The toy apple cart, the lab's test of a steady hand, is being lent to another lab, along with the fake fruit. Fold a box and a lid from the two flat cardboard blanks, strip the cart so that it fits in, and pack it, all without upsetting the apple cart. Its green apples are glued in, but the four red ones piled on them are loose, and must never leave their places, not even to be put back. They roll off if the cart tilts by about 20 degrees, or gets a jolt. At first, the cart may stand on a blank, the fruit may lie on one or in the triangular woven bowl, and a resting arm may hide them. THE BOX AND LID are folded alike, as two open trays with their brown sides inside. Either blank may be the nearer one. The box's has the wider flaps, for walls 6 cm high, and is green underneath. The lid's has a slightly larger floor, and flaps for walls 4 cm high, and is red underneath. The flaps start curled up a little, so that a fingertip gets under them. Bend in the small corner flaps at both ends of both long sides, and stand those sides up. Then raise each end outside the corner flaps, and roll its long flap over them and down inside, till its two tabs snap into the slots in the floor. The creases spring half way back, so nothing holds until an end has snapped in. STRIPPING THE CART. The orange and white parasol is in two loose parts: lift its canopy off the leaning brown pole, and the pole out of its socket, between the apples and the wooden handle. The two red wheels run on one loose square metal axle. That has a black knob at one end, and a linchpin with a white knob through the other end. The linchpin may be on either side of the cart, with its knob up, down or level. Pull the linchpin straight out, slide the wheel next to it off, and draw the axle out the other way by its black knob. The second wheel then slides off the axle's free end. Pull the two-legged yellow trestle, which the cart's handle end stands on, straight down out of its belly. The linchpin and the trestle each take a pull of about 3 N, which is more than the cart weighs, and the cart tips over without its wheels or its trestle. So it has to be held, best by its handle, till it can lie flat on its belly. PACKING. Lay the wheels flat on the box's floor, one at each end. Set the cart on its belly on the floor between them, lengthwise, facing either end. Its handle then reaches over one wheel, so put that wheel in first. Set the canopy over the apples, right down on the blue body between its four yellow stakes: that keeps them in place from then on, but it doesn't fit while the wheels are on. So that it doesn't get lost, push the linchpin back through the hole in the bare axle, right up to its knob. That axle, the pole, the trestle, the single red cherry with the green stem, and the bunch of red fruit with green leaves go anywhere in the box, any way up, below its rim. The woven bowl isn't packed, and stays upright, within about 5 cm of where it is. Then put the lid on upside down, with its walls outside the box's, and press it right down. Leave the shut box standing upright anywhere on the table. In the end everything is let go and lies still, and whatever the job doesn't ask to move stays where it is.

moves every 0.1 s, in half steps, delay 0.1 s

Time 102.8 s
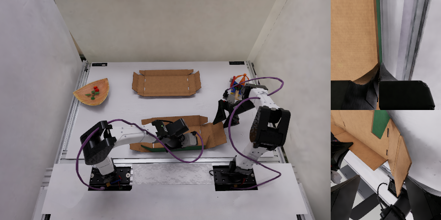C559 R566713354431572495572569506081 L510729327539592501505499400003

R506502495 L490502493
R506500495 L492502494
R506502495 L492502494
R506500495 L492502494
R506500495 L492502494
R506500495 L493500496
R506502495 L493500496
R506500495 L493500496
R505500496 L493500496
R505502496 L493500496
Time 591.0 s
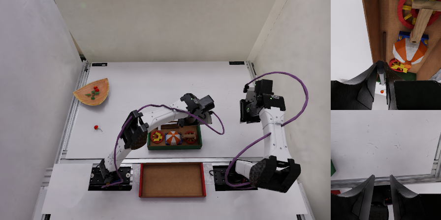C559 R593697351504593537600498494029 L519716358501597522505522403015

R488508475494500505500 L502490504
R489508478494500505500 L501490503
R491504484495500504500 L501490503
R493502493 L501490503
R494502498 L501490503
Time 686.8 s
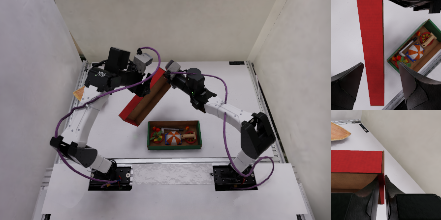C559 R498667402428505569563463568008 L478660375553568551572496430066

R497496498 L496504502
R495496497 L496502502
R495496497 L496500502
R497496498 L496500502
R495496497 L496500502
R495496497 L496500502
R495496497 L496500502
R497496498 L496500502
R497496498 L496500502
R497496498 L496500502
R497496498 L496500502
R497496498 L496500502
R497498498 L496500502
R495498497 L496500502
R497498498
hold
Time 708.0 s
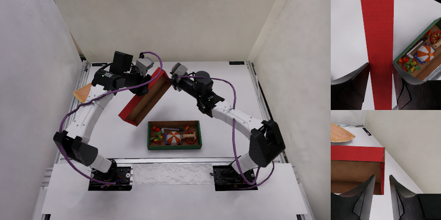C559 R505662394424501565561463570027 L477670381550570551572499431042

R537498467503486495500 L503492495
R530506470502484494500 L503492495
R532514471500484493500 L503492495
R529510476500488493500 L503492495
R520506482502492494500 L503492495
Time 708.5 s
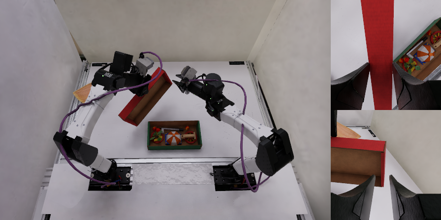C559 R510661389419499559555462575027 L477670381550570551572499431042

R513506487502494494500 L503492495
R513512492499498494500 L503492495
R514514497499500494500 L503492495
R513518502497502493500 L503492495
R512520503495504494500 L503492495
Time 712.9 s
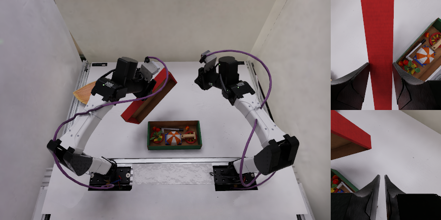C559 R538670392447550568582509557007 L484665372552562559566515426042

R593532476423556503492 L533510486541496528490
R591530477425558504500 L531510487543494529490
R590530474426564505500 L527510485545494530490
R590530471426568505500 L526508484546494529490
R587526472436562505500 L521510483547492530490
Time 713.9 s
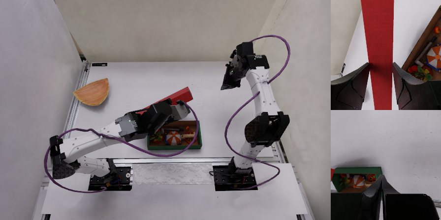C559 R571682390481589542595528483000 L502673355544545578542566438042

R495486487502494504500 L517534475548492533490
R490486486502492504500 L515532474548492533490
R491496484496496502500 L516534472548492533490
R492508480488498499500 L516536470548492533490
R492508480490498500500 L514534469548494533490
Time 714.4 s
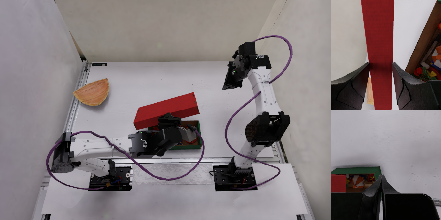C559 R571682390481589541594528483000 L508681346543532585526585455042

R492506483491498499500 L515534467549494531490
R491502489494498501500 L512536467547494530490
R491502489 L511538469547494530490
R461492479498500503500 L510542471546494529490
R434486469499502504500 L509544472544494528490
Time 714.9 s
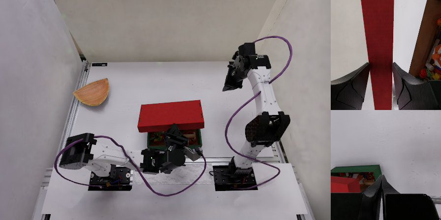C559 R571683389481590539594528481000 L513689338544516588507597478042

R410492458496506507500 L507548476532492517490
R396492451496508507500 L506550477518490505490
R398492450496512507500 L502552482508488498490
R406494453496514507500 L500562483504488498490
R408506457492516504500 L495566489503488502490
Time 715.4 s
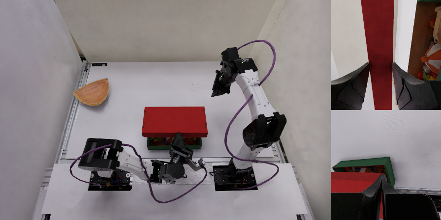C559 R553686381481593531593527477000 L518698332544508589503599490042

R408514461489516502500 L493568493504490505490
R409518460488514499500 L489556498502490504490
R407524459488512497500 L487548498502492504490
R408524461489510498500 L486534500502492504490
R407522463492508497500 L483528500501492506490
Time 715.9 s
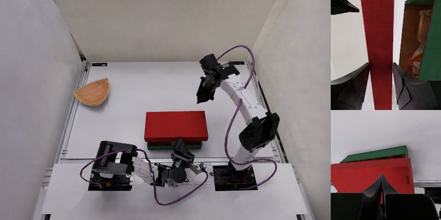C559 R535690373482595526592525471000 L519705331543507590504599491042

R423520467494508498500 L482526502503492507490
R439518473497506498500 L482526502503492509490
R463510487498506499500 L485530504504496515490
R482506495 L488534507504498522490
R493504500 L488534507504498522490
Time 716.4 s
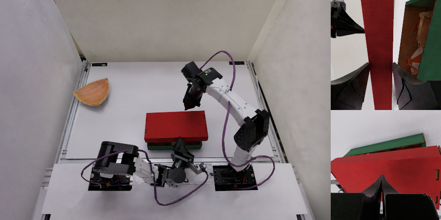C559 R524693368484596522592523469000 L519705331543506590506599491042

R496500499 L489532505504498522490
R499502494499500497500 L491532503503498521490
R502506487496500495500 L491532503503498521490
R502506487 L491532503504498519490
R502504487 L491530503503498517490
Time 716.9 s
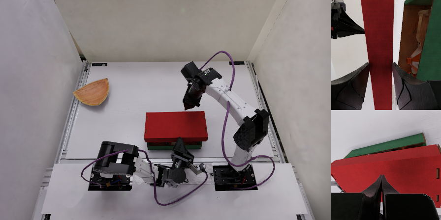C559 R524694368484596522592523467000 L519705331543507590503600491042

R501504488 L491528503503498517490
R501504488 L491528503502498516490
R501504488 L491528503502498516490
R501504488 L491528503502498516490
R501504488 L491528503502498516490
R502504489 L491528503503498514490
R504502491 L491526503501498513490
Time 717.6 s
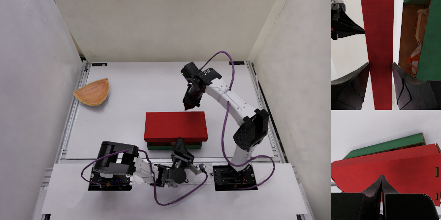C559 R524694368485596522592521467000 L519706331543507590501600491042

R502500494 L491524503502498511490
R499500494 L493522503502498511490
R499500494 L493522503502498511490
R499500494 L493522503502498511490
R499500494 L493522503502498511490
R499500494 L493520503500498510490
R499500494 L493520503500498510490
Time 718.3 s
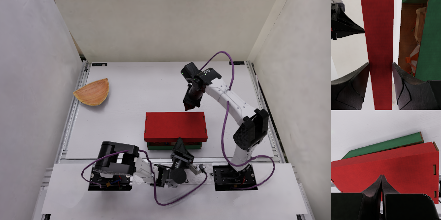C559 R525694367486597521592521466000 L518707331543508590500600492042

R499500494 L493518503502498508490
R499500494 L493516503501498506490
R499500497 L493516503501498506490
R499500497 L493514503
L493512503
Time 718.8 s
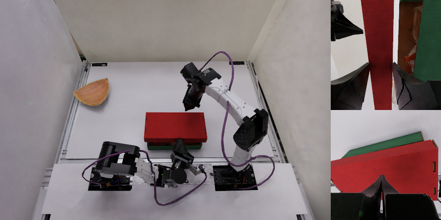C559 R525694367486597521592520467000 L518708331543508590498600492042

L493512503
L493510503
L493510503
L496510502
L496508502
L496506502
L496506502
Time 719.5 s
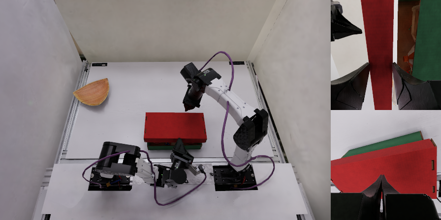C559 R525694367486597521592520467000 L518708331543509590497600492042

L496504502
L496504502
L496504502
L496504502
L496504502
L496504502
L496504502
L496504502
L496502502
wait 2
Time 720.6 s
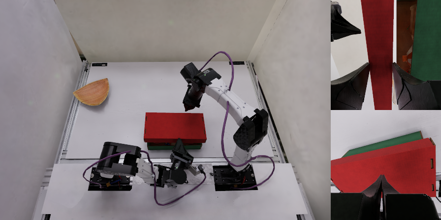C559 R525694367486597521592520467000 L518709331543509590496600492042

hold
R499498502 L507484500496498492490
R498498503 L513472499491498484490
R498498503 L513470499491498484490
R498498503 L518468498491498484490
R498496503 L518472498489498488490
R498496503 L516480501488500492490
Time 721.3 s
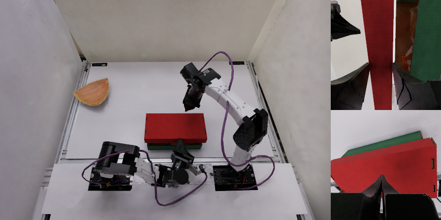C559 R525695367487597520592520467000 L519709331542511590500599489042

R498496503 L511484505490500493490
R498496503 L508486506491500496490
R499498502 L508488506491502496490
L511484502492502494490
L512478501494502491490
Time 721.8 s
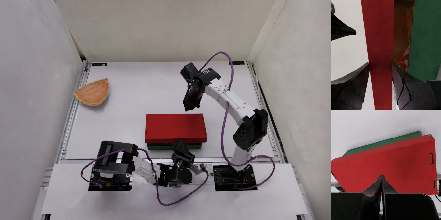C559 R525695367487597520592520467000 L519711332541515590498599485042

L513474499495502489490
L513472499495502489490
L512478501497502493490
L509482501498502496490
L507488500498502499490
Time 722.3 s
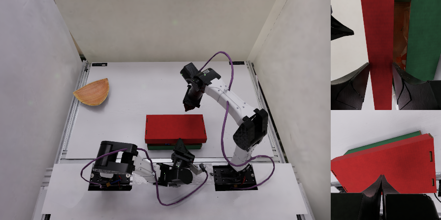C559 R525695367487597520592520467000 L519711332541516590497599484042

L504494501499502502490
L503498502499502504490
L502502501500502507490
L502502501500502507490
L502502501500502507490
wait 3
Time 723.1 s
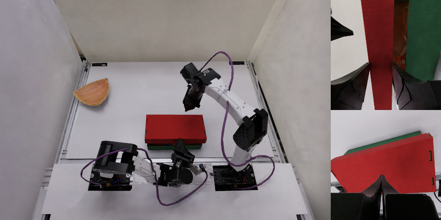C559 R525695367487597520592520467000 L519712332541517590495599484042

L503496502
L504494501
L503494499
L504492498
L504492498
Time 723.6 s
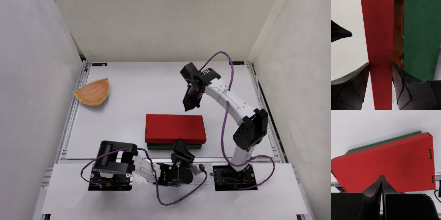C559 R525695367486597521592520467000 L518713332541518589492598484042

L504492498
L506492499
L506492499
L503478499497500491490
R499500502 L500470500495500487490
L500466500494500484490
L494468498498498484490
L489476498502494487490
L489486498502494489490
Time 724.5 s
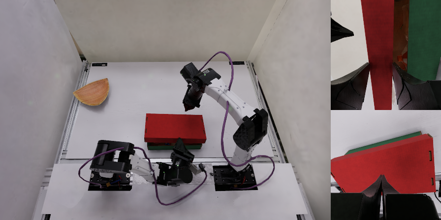C559 R525695367486597521592520467000 L518711332541518589493598483042

L489486498504494491490
L489486498504494491490
L489486498504494491490
R500500500 L491488496503496492490
L492494497503496495490
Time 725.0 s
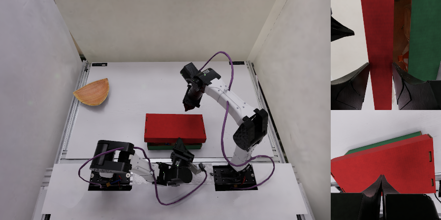C559 R525695367486597521592520467000 L518711332541518589495598483042

L494502498501498498490
L495506497502500501490
L497510498
L497510498
L497508498
L497504498
L497502498
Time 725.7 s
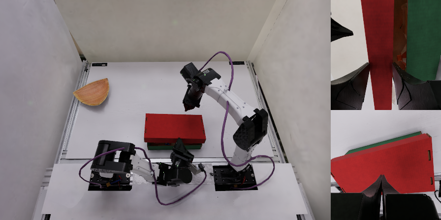C559 R524695367486597521592520467000 L518712332541518589493598484042

hold
hold
hold
hold
hold
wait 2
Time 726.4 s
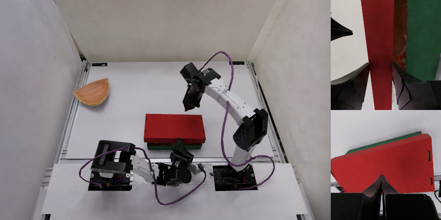C559 R524695367486597521592520467000 L517712332542518589494598483042

hold
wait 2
L496498495501496496490
R499500502 L494498491502494489490
L493502493502494489490
L493504493503494488490
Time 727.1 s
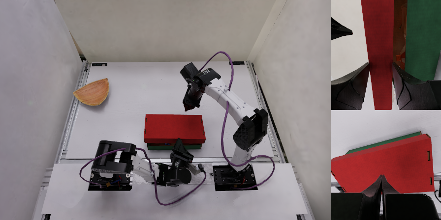C559 R524695367486597521592520467000 L517712331541516590495599484042

L493504496502496489490
L494504498502496489490
L494500498502496494490
R500500500 L496498499502496494490
L496496499
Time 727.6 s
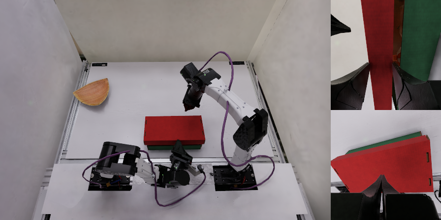C559 R524695367486597521592520467000 L517714331541514590500599485042

L496496499
L498500503501498503490
L499506504498500506490
L499506504498500506490
L501504503498502506490
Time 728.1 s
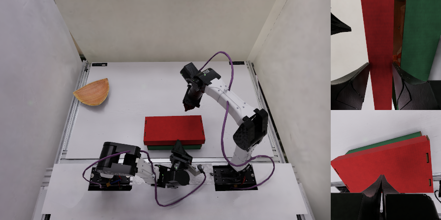C559 R524695367486597521592520467000 L517714331541514590500599485042

L502504501
hold
hold
hold
hold
hold
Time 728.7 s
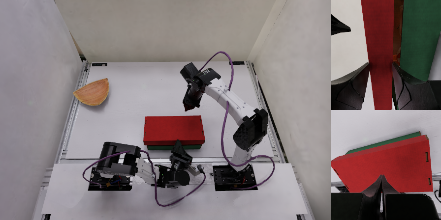C559 R524695367486597521592520467000 L517714331541514590499599485042

hold
hold
L502496501
L502494501
L502494501
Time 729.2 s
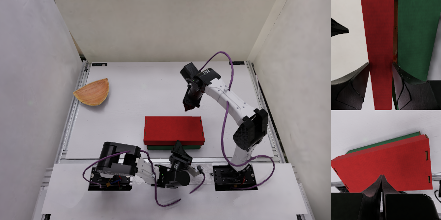C559 R524695367486597521592520467000 L517715331542516590496599484042

L502492501
L502492501
L503482495499496487490
L507472490500494483490
L506468487498494482490
L507472486501494484490
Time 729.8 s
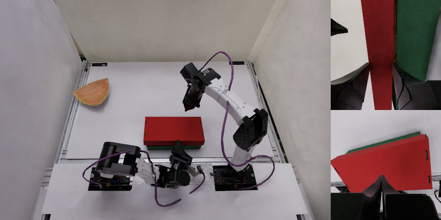C559 R524695367486597521592520467000 L517715331541516590498599484042

L505478486502494487490
L506482485502494489490
L506484485502494489490
L505484489502496489490
L504486491501496491490
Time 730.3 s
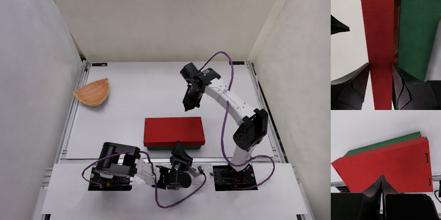C559 R524695367486597521592520467000 L517714329540515590500599484042

L504486491501496491490
L503486492501496491490
L503492495502498494490
L501496498503500499490
L500500500502500501490
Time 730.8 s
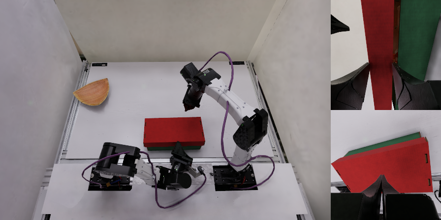C559 R524695367486597521592520467000 L517715329540515590500599484042

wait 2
L501500496
L501500496
hold
L498502492508498498490
L496504485515496496490
L495510487518496495490
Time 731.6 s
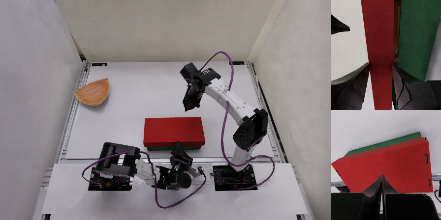C559 R524695367486597521592520467000 L517715329540513591500599486042

L493510488515496496490
L494502491512496493490
L495496494511494491490
L495502494510494492490
L495506494509496494490
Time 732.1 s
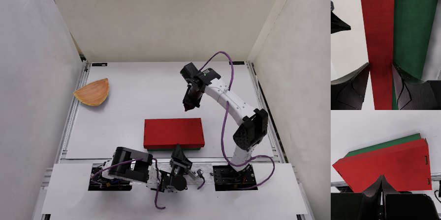C559 R524695367486597521592520467000 L517718327540506591499600494042

L495506494506496495490
L496504495506496492490
L496502495503496492490
L496500495502496494490
L497494498500496493490
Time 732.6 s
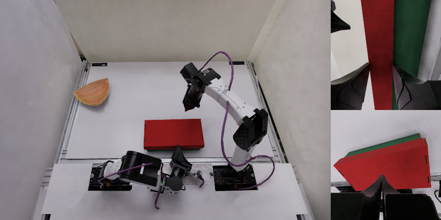C559 R524695367486597521592520467000 L517720327540503592499600497042

L497494498499496494490
L500498500501500498490
L501504503501502503490
L501502503
L502504501
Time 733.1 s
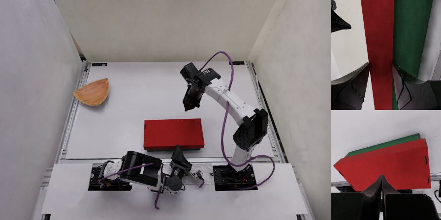C559 R524695367486597521592520467000 L517720327540503592500600497042

L503504499
L503504499
L503504499
L503504499
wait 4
L500498500499500497490
L501494498498500492490
L501494498498500492514
L501494498498500492509
L501494498497500493507
L501494498497500493500
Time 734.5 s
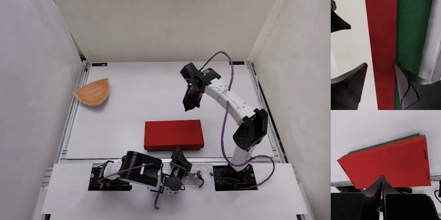C559 R524695367486597521592520467000 L517720327540503591500600497051

L501494498497500493500
L501494498497500493500
L501492498497500493500
L501492498497500493505
L501492498498500492505
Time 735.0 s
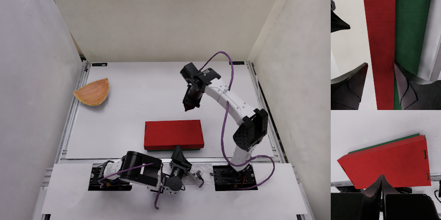C559 R524695367486597521592520467000 L516721327540503591499600497052

L501490498498500492500
L501490498498500492500
L501490498498500492500
L501490498498500492500
L498478484498498489500
L495466468497496486500
L482452459496496488500
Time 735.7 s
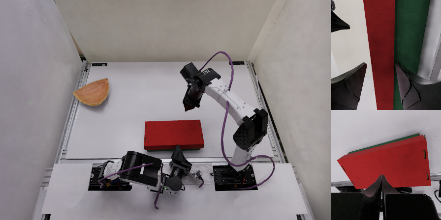C559 R524695367486597521592520467000 L516721326540503591499600497055

L468438451498496489500
L460424463497502491500
L458424476499506494500
L458424491501510498500
L461424497501512498500
